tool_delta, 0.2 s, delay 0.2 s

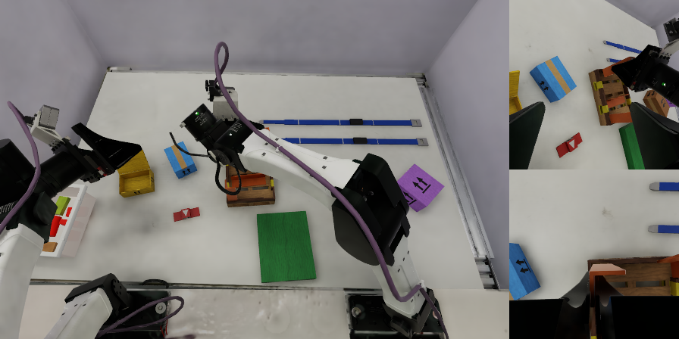R -77 598 388, -5 66 75, 100 2 5, 3. L -287 494 296, 46 30 84, 74 -66 -17, 92. Camera 706, -1 89 45, 100 1 0

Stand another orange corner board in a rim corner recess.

R490498506500501501497 L500500500500500500501
